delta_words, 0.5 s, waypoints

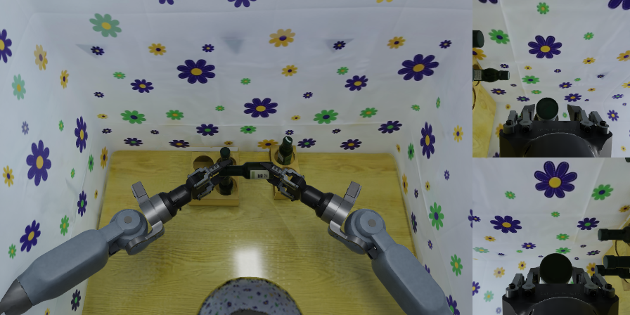R 62 908 482, -82 1 57, 1 100 -1, 46. L -35 900 484, 82 0 57, 0 -100 -1, 53. Camera 1182, -1 87 50, 100 1 0

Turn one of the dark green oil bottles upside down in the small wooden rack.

R right 37 down 4 away 22 tipaway 2 ccw 1 tipright 14 close 44 L left 79 down 3 near 72 ccw 9 open 13
